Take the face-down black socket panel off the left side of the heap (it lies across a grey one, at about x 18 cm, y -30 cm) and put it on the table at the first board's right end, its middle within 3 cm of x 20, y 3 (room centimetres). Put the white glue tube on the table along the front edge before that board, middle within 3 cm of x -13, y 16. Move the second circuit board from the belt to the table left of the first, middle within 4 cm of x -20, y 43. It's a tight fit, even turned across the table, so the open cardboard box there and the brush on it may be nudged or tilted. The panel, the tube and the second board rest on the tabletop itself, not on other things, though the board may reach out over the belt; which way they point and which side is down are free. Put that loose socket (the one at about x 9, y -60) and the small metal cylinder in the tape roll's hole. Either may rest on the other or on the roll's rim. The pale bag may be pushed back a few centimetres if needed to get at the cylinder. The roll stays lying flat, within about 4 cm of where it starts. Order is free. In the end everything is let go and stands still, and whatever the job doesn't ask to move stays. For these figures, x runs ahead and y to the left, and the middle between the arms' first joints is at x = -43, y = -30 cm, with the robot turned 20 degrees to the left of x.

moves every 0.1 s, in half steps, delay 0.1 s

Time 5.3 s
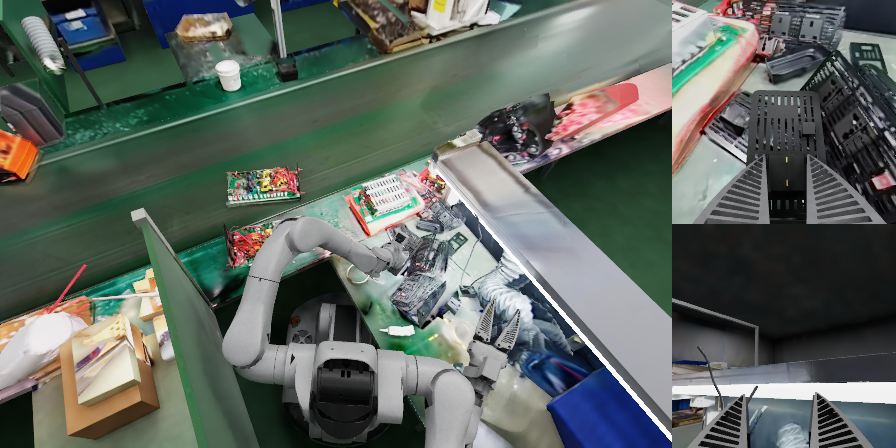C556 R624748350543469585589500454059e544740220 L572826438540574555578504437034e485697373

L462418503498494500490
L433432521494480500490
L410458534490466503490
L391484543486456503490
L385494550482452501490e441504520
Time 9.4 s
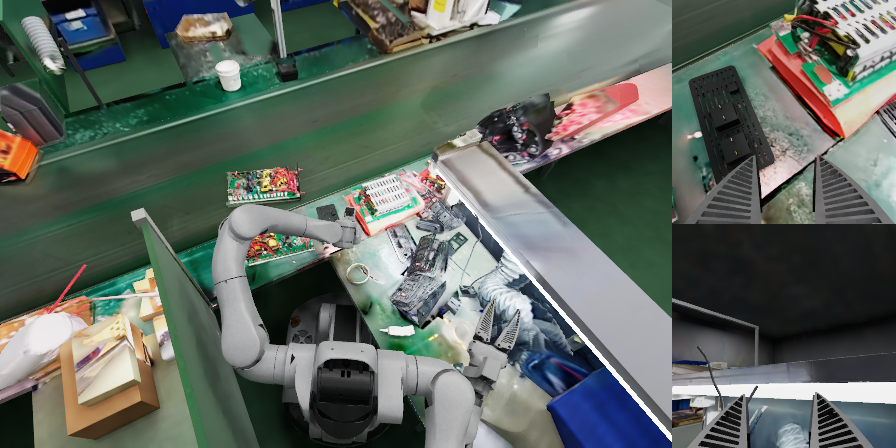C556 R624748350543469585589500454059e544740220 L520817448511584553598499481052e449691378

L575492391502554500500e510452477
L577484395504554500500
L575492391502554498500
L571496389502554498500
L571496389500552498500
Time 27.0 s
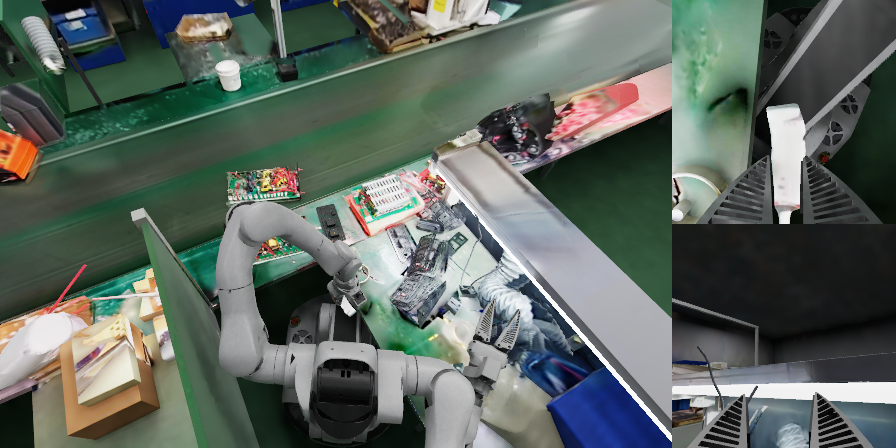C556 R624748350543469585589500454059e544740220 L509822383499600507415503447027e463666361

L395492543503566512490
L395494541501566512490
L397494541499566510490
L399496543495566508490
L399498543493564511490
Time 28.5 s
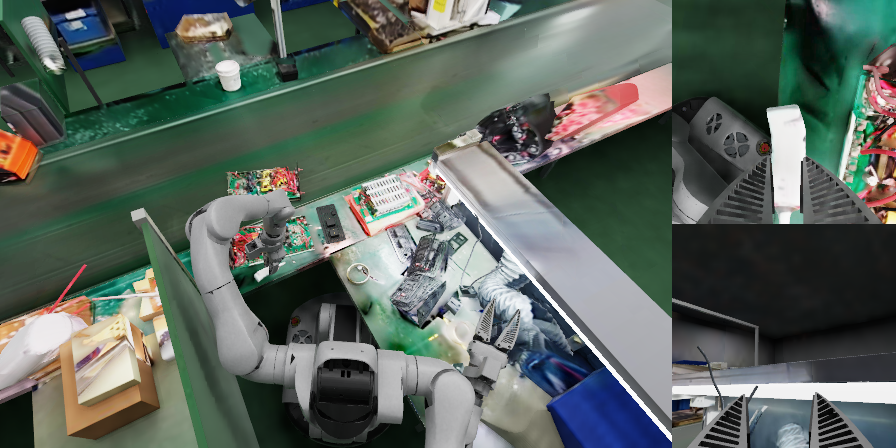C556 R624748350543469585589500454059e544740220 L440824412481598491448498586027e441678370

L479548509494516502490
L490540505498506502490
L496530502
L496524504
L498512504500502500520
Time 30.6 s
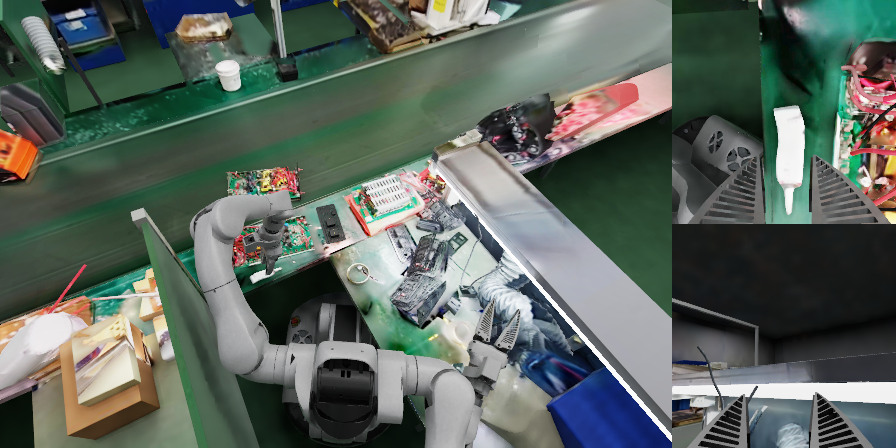C556 R624748350543469585589500454059e544740220 L438821415478597488458501591049e444679371

L493434573503530512511
L479458600501546518500
L476482612499556522500
L472496618499560522500
L468502618499560522500
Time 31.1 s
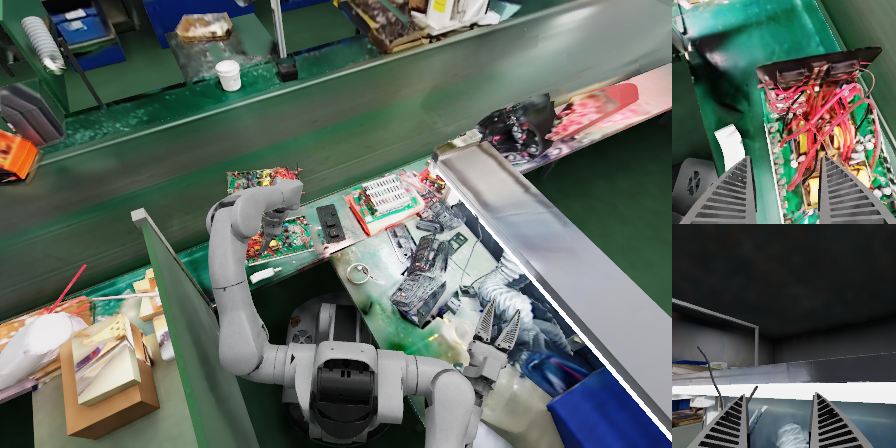C556 R624748350543469585589500454059e544740220 L433809436462592500492497600063e455677371

L468504616502560524500e539538519
L466504615504558524500e529536518
L466504617505556522500
L462506615507554522500
L457508611509552521500
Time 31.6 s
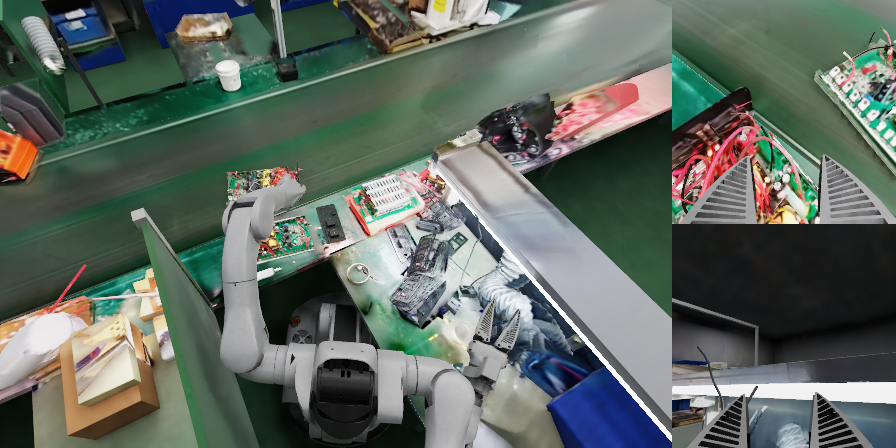C556 R624748350543469585589500454059e544740220 L422808467449582527543497590063e461686375

L457512609511552519500
L457516609511550519500e465542520
L470528590509544515500e463548523
L477542572509536509500
L489538545504524506500
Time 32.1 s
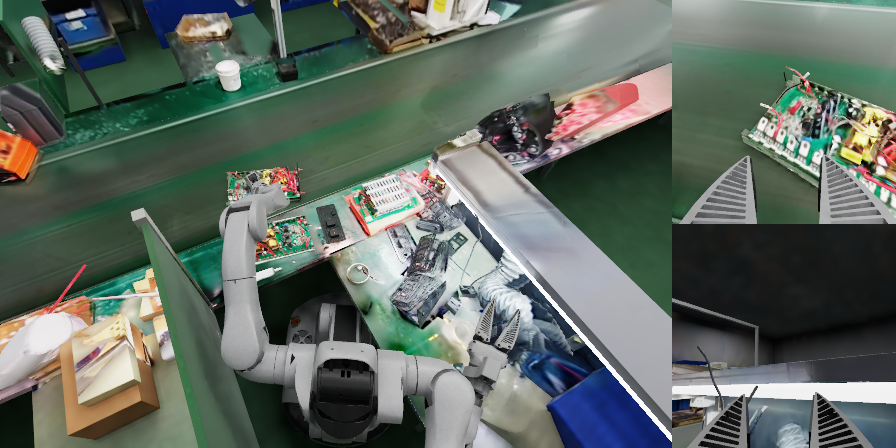C556 R624748350543469585589500454059e544740220 L413811494455569557578500562063e457696380

L496530524502514502500
L499516512502508500500
L496506502
hold
hold
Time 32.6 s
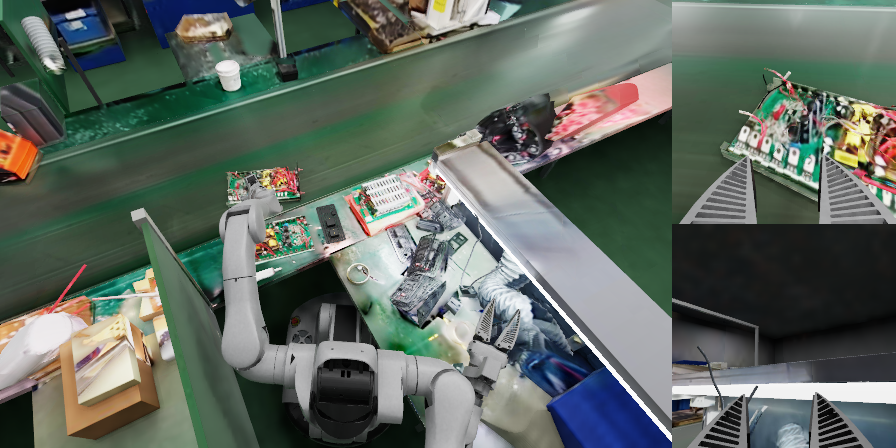C556 R624748350543469585589500454059e544740220 L412816499460567562584500555063e455702382

hold
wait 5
L497510510500502500477
L491520521502504500477
L483544539504508500489
L476562554504512500500
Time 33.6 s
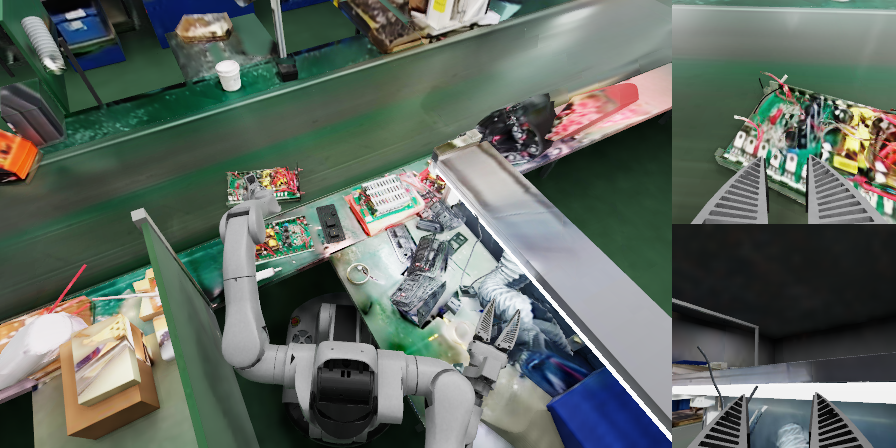C556 R624748350543469585589500454059e544740220 L411818503461566565585498552038e454706383

L475564548502512498500
L478558536502510498500
L482544529502508498500
L486538525500508498500
L487530521498506498500
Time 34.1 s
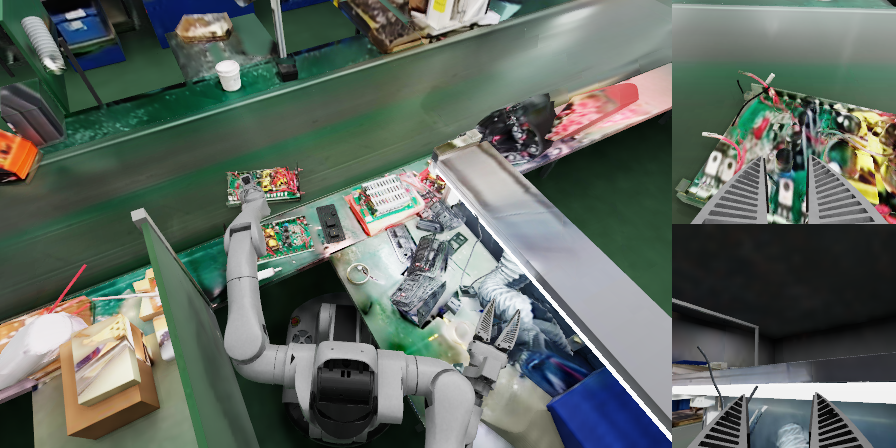C556 R624748350543469585589500454059e544740220 L406828515469563571590496544038e452726385

L489526517498506498500
L496520506
L500516496
L502508496
L502504498
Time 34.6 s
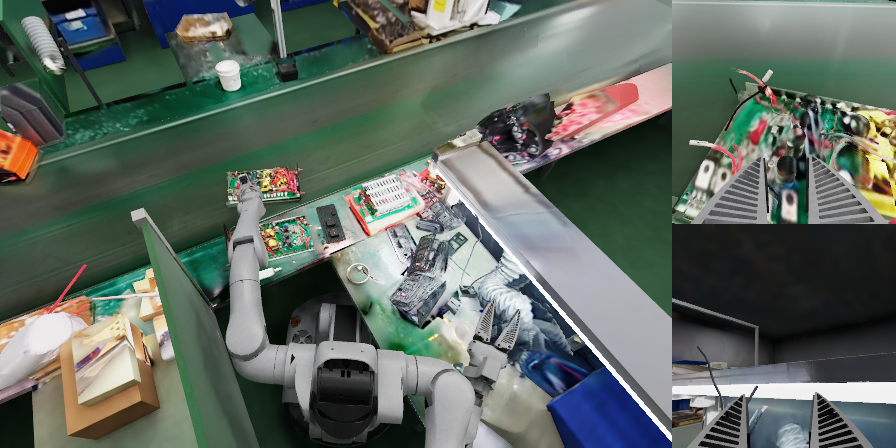C556 R624748350543469585589500454059e544740220 L404832518472564571591495541038e451739383

L502504498
hold
hold
L502500500500500500461
L502500500500500500461
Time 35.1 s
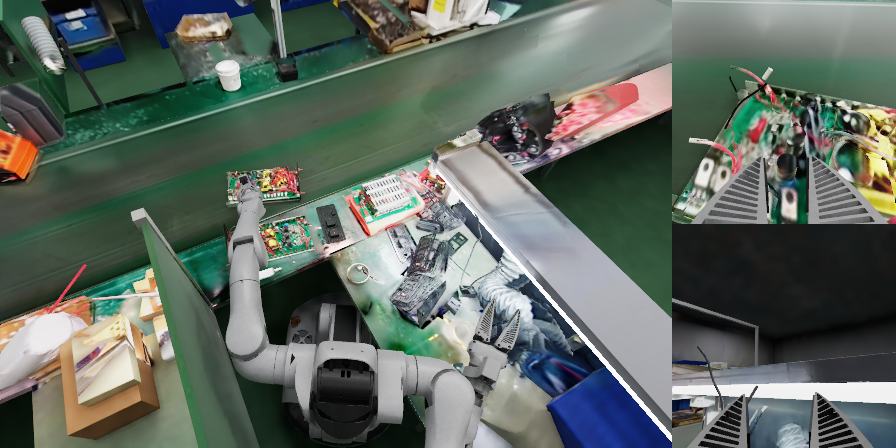C556 R624748350543469585589500454059e544740220 L404832518472564571591495541029e451739383

L500500502500500500481
L500500500500500500481
L500500500500500500481
hold
L502500498
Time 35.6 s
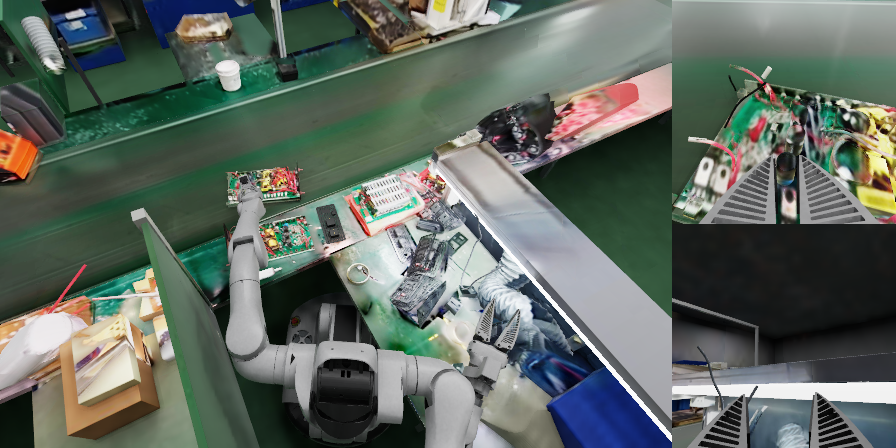C556 R624748350543469585589500454059e544740220 L404832517472565571591495540020e451739383

L502498496
hold
Le500498500
hold
hold
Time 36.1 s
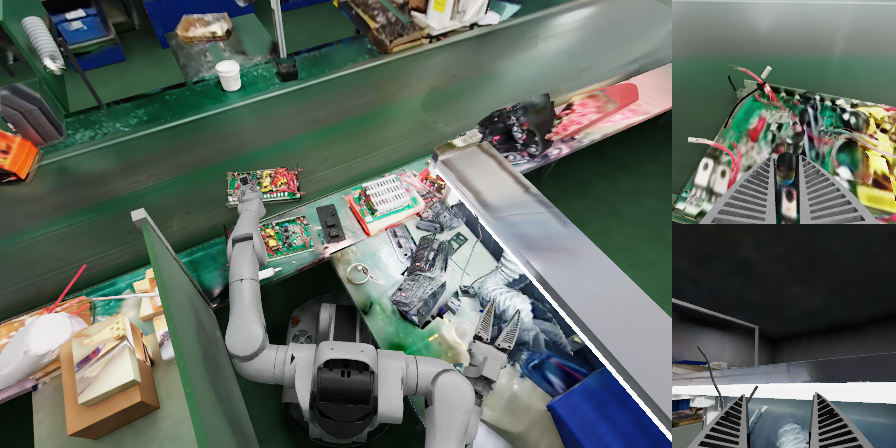C556 R624748350543469585589500454059e544740220 L404832517472565571591496540020e451736384

hold
L500488500500496500490
L500478498
L498446496502488500490
L494414498504482500490
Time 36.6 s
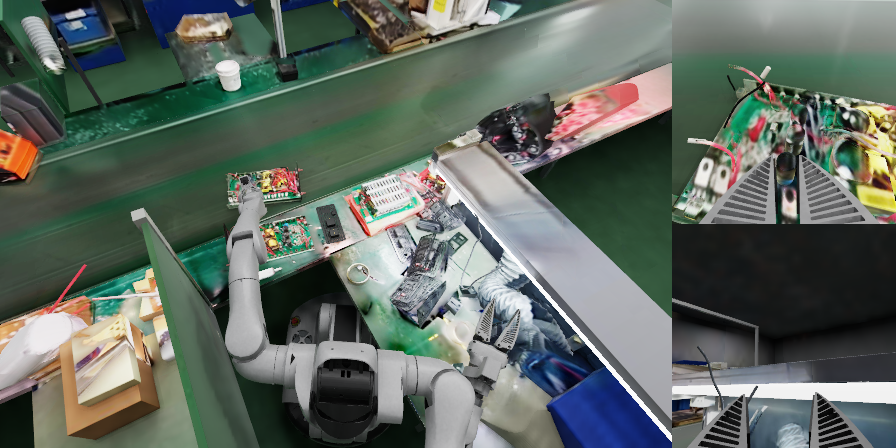C556 R624748350543469585589500454059e544740220 L405832515470566569590496543020e452732384

L496376504506478500490
L502358506508476499490
L497372488508472501490
L492392472506468502490
L484428441504462500490
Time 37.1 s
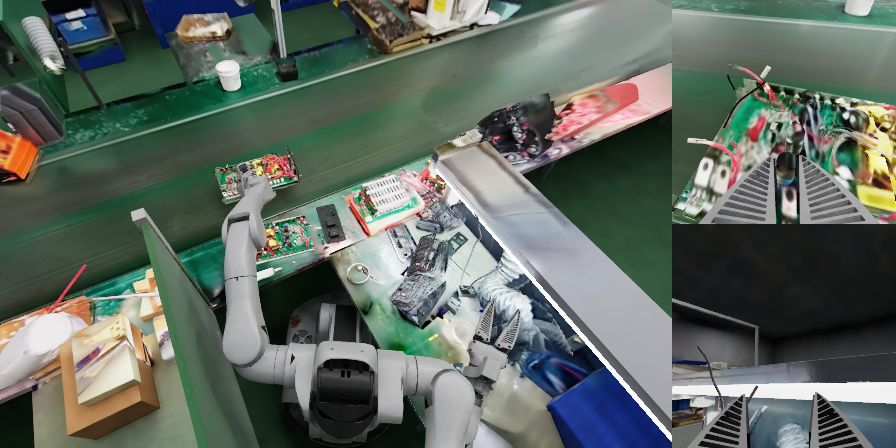C556 R624748350543469585589500454059e544740220 L403809509455566560578497562020e454710384

L479448421506458498490
L471468400506452498490
L467474392506448500490
L466478388504448500490
L466480386504450500490e497478492
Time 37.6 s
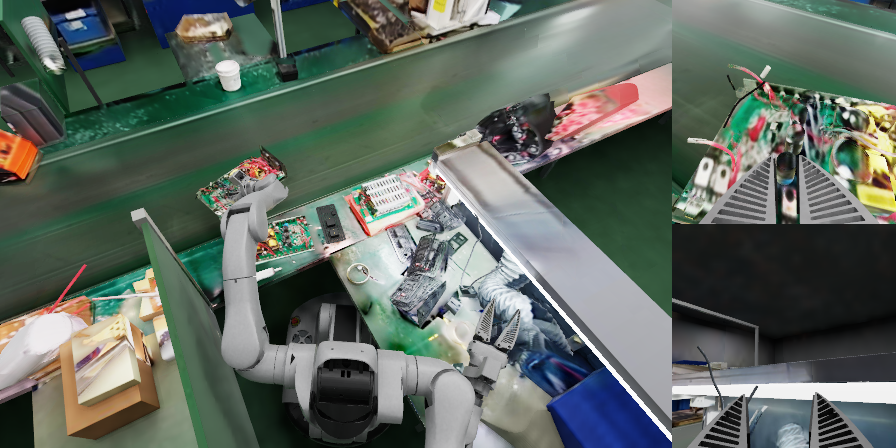C556 R624748350543469585589500454059e544740220 L396804483436567537546495589020e457697381

L466482386504450500490e496484494
L462486382504446500490
L462486382502446500490
L464486386502448502490
L464488384502448500490
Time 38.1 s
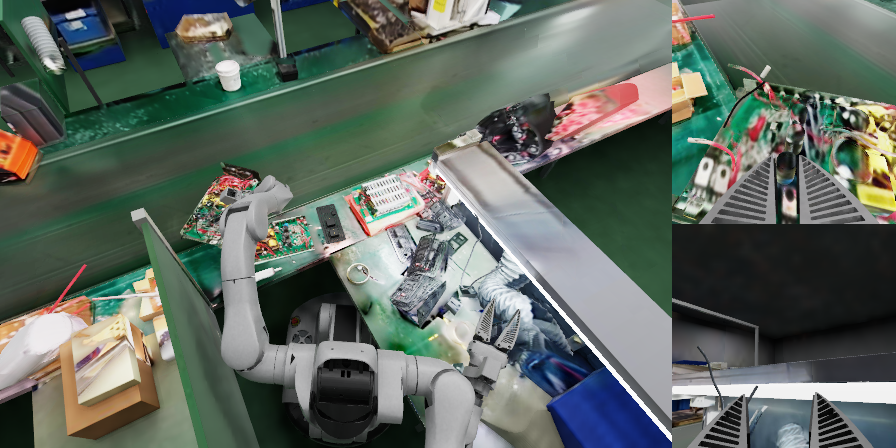C556 R624748350543469585589500454059e544740220 L389803451427569504501495600020e457694380

L462488382504448500490
L466494386504448500490
L472502390504448500490
L484518409506454500490
L487528423506458500490
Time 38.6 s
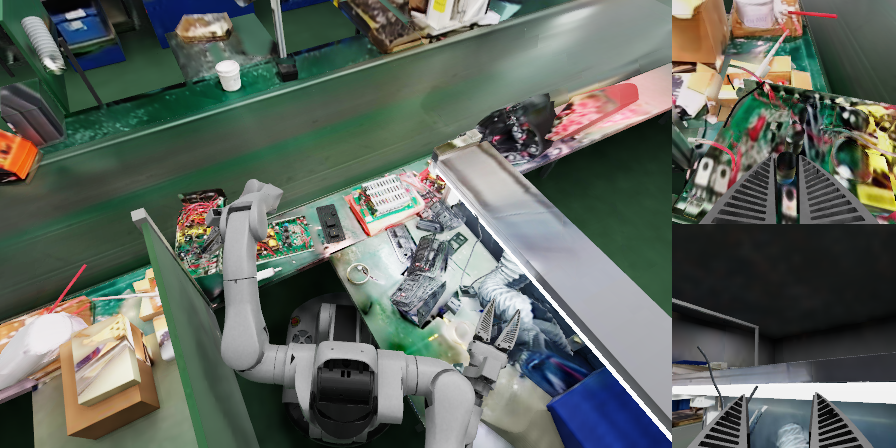C556 R624748350543469585589500454059e544740220 L384805420436572472456495590020e457695380

L488524447504470500490
L488514467504482502490
L489502489502492502490
L490496497
L490494503
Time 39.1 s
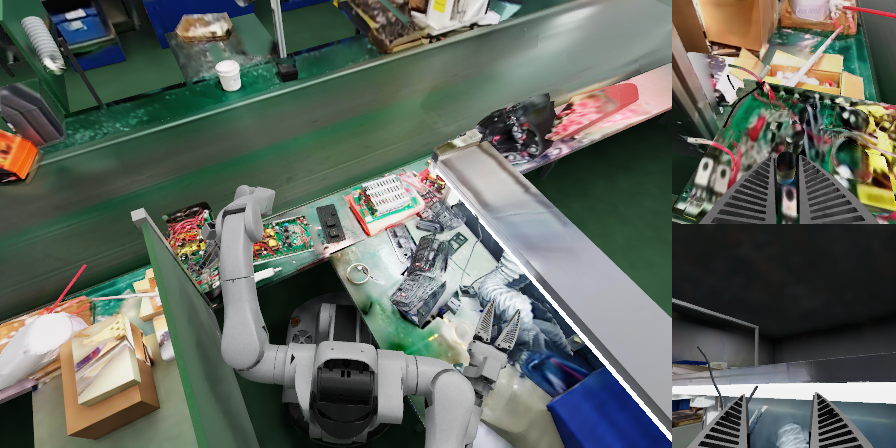C556 R624748350543469585589500454059e544740220 L384810410444574462440495580020e454698381

L488494503
L488494503
L488492503
L490494503
L492494503
L496496502
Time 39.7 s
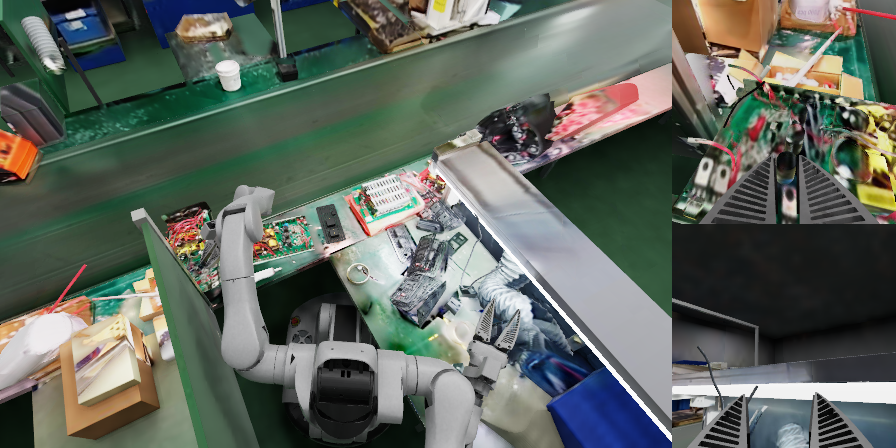C556 R624748350543469585589500454059e544740220 L383810410443573462440494580020e454699381

hold
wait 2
L498516500
L498534500500498502490
L502558498498498504490
L504574496496496504490
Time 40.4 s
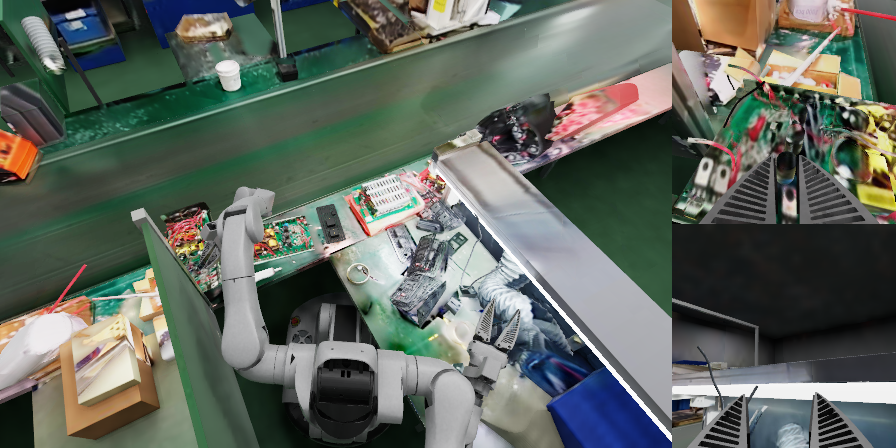C556 R624748350543469585589500454059e544740220 L381813411442572463440492579020e454702382

L506566494e495564512
L506552494e490546507
L499536492
L498528494
L500526498
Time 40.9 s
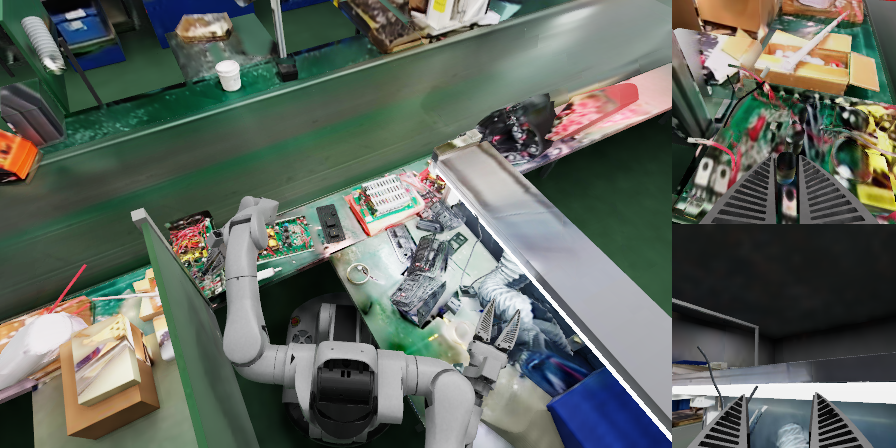C556 R624748350543469585589500454059e544740220 L382825410441571461439493579020e454715384

L502528498
L504526498
L504524498
L504516498500500500517
L506512496498498500517
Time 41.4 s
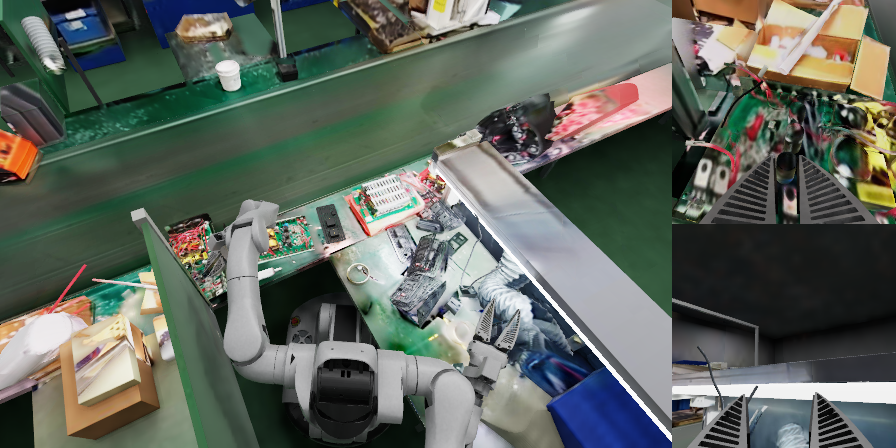C556 R624748350543469585589500454059e544740220 L381830411440570461439492579020e454719385

L508508495498498498515
L518514493e494500500
L517514491498500494500e490496501
L511512489
L506506494
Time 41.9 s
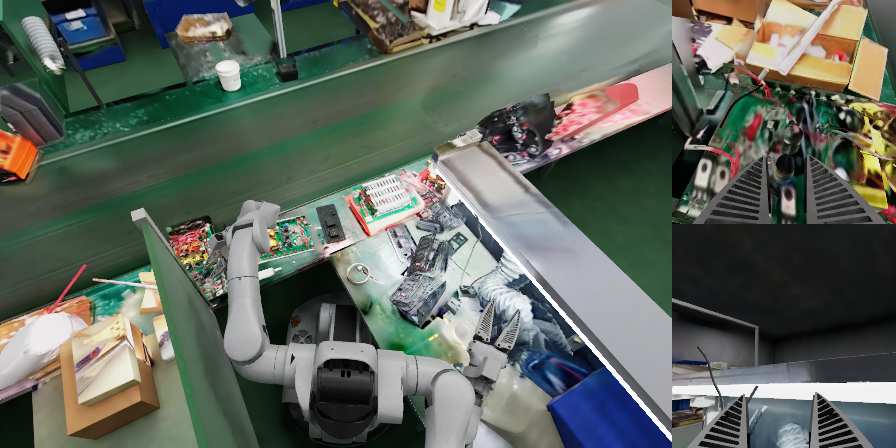C556 R624748350543469585589500454059e544740220 L381830411440570461439491579034e454720385

L506506496
L508504497
L506504500
hold
hold
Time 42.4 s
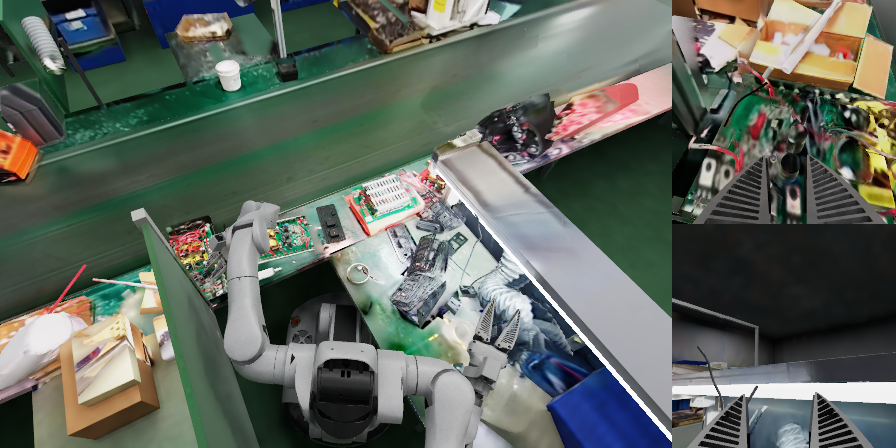C556 R624748350543469585589500454059e544740220 L382831410441570461439492579034e454720385

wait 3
L498502502500508496500
L496504504499516490500
L498500502499516490496
L500500502501510492496
L502500500500504496466
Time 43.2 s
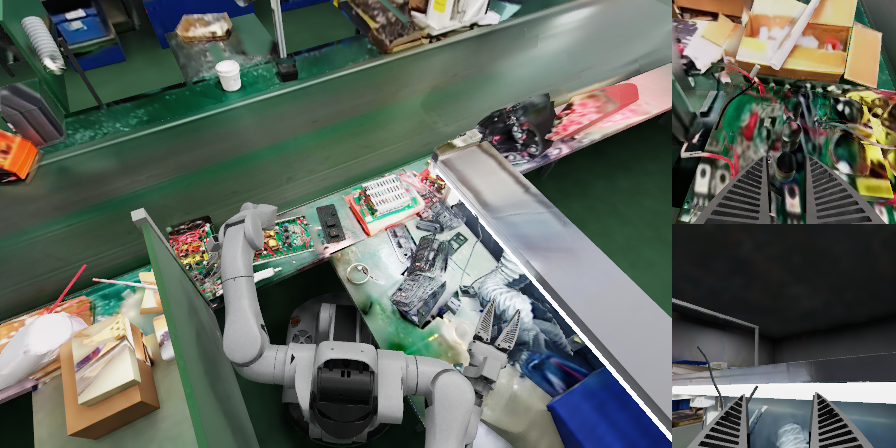C556 R624748350543469585589500454059e544740220 L381832411441573466446495584032e450714384

L502500498500500498469
L502500498500500498481e488496499
L502500498500500500481e490496499
L500500498500500500481
L500486498
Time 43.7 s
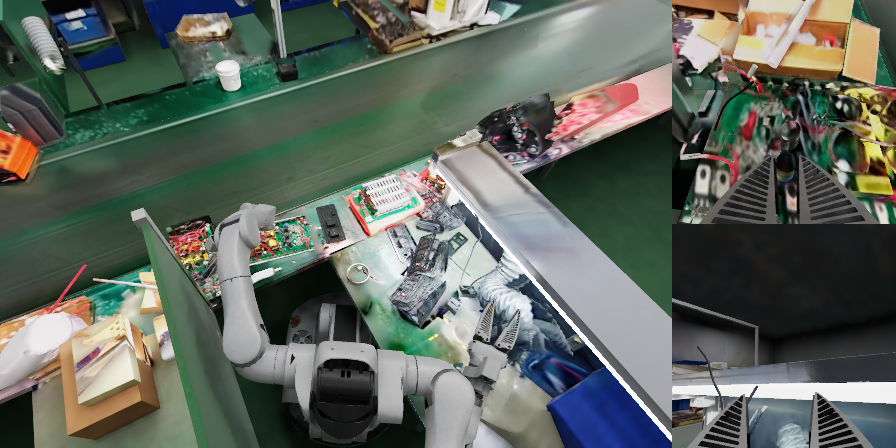C556 R624748350543469585589500454059e544740220 L381832411442574467447496585020e448711384

L500474498
L504460506503498492490
L505452514509496485490
L507460516513496479490
L507470516514494477490
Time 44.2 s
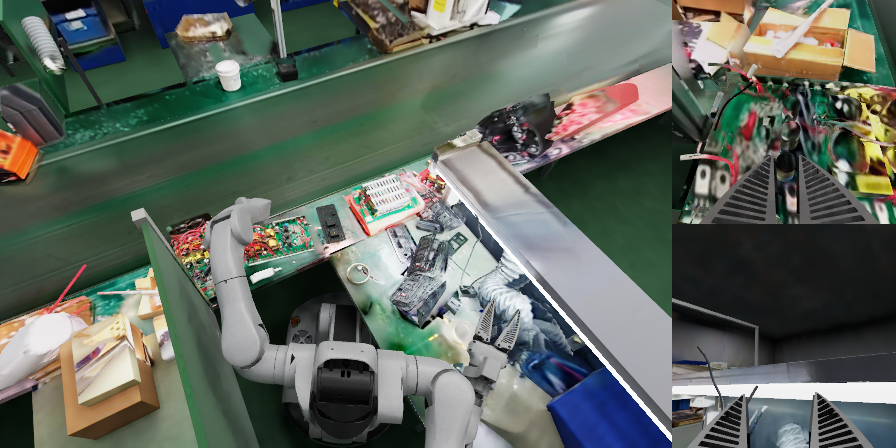C556 R624748350543469585589500454059e544740220 L384826411449580468446499584019e444703382

L501496512511496483490
L493518509507498489490
L482518497504500498490
L471506492e469504492
L473504492499500508490e488516501
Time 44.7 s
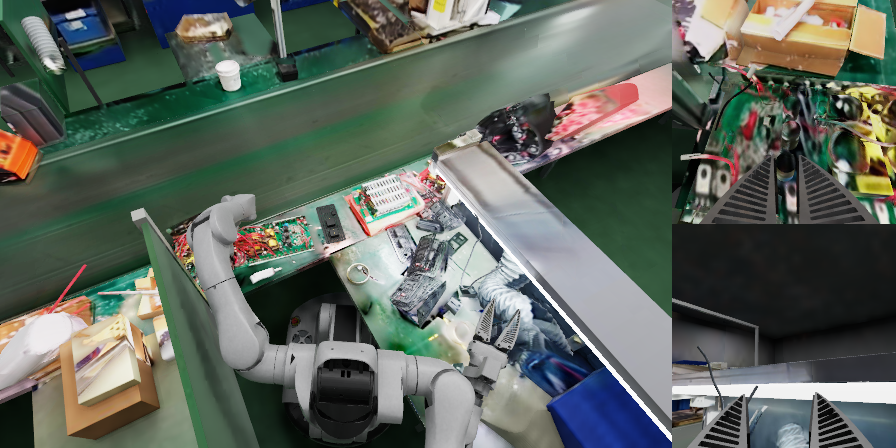C556 R624748350543469585589500454059e544740220 L384827412459587472444501583019e436698378

L476506494495498514490
L488512501493500518490
L494514504491500521490
L496512506493502520490
L496510506493502518490
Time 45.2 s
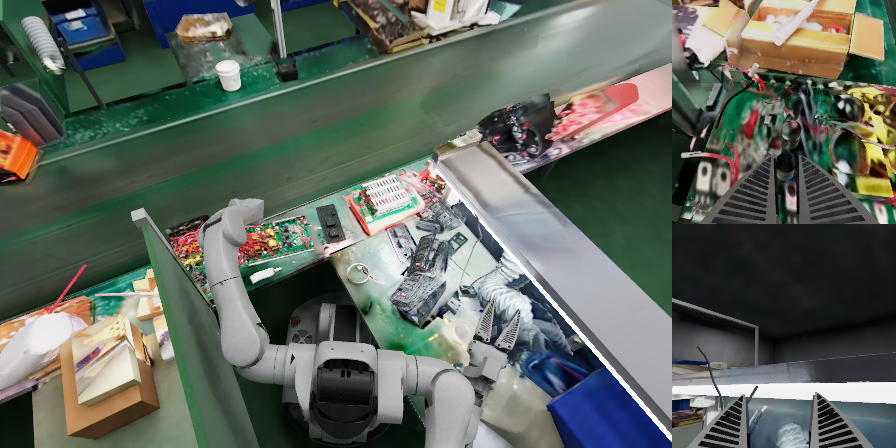C556 R624748350543469585589500454059e544740220 L382831411450580467443499582019e440705382

L496504506497502510517
L494498506500502506517
L492496507502502504516
L498498502
hold
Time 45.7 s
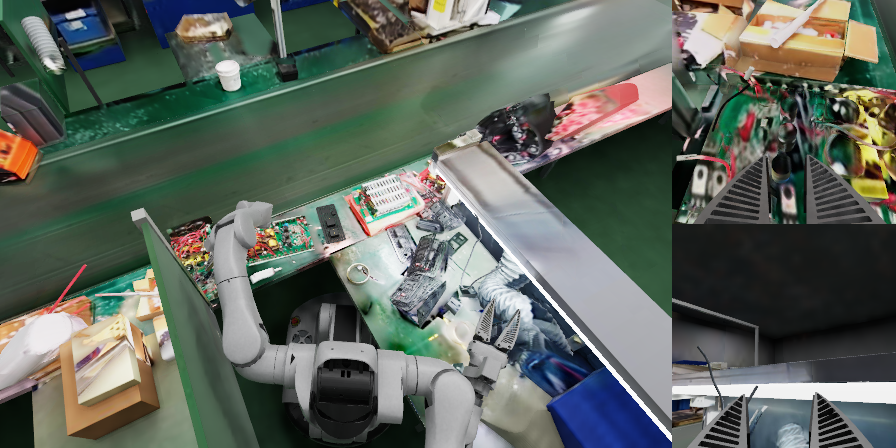C556 R624748350543469585589500454059e544740220 L382832411445576466444497583034e445711384

hold
hold
hold
hold
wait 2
R496514504494496502517 L502486502
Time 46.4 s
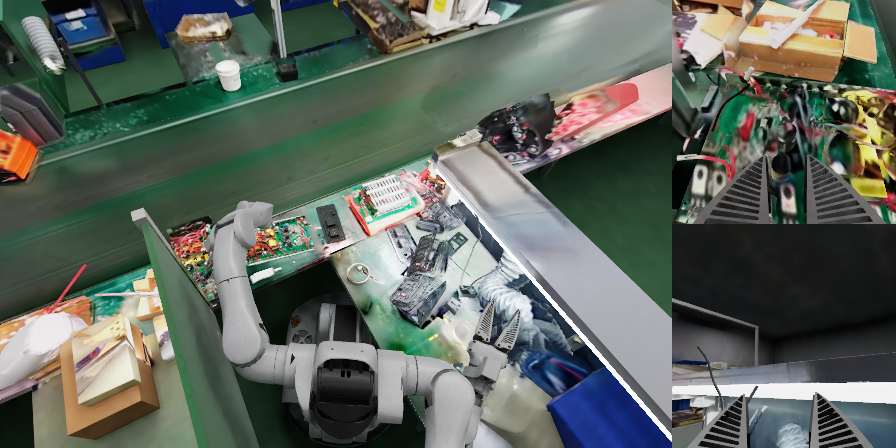C556 R624748350543469585589500454059e543740220 L382832412445576466444497583034e446710383

R492530507488492505517 L506474504498502502500
R493564511476486508510 L513444509494506506500
R489590515467482510500e446504528 L521420513494510506500
R485610519459482513500 L521418519496514502500
R486618523457482515500 L517424519496516500500e537438483
